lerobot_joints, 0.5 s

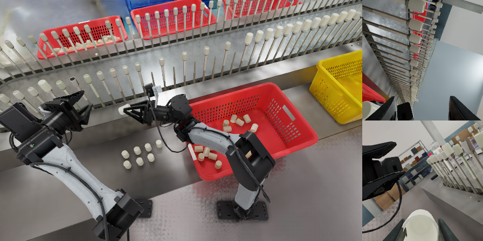R joints 45 101 67 47 -42 45, 276 197 329, 4 98 17, 81 6 -58, 27. L joints 53 62 81 -54 67 -74, 258 317 401, 92 -31 -22, 29 21 93, 48. Camera -116 -4 874, 54 3 -84, 2 -100 -2
{"right_j1.pos": 44.9, "right_j2.pos": 100.7, "right_j3.pos": 66.6, "right_j4.pos": 47.2, "right_j5.pos": -41.8, "right_j6.pos": 44.7, "right_grip.pos": 28, "left_j1.pos": 52.6, "left_j2.pos": 61.7, "left_j3.pos": 80.5, "left_j4.pos": -54.1, "left_j5.pos": 67.2, "left_j6.pos": -73.5, "left_grip.pos": 49}

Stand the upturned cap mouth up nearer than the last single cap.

{"right_j1.pos": 47.9, "right_j2.pos": 86.2, "right_j3.pos": 60.3, "right_j4.pos": 17.1, "right_j5.pos": -25.4, "right_j6.pos": 27.8, "right_grip.pos": 24, "left_j1.pos": 55.0, "left_j2.pos": 66.7, "left_j3.pos": 81.0, "left_j4.pos": -57.8, "left_j5.pos": 70.4, "left_j6.pos": -72.5, "left_grip.pos": 49}
